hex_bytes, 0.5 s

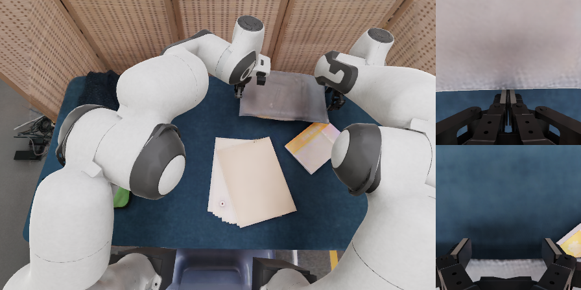R 443 814 508, 1 100 0, -7 0 -100, 74. L 72 776 513, -3 100 0, -11 0 -99, 2. Camera 858, -1 93 36, 100 1 0

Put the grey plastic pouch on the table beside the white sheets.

8027FD8028008008001FF7F37FB800800800800FFF
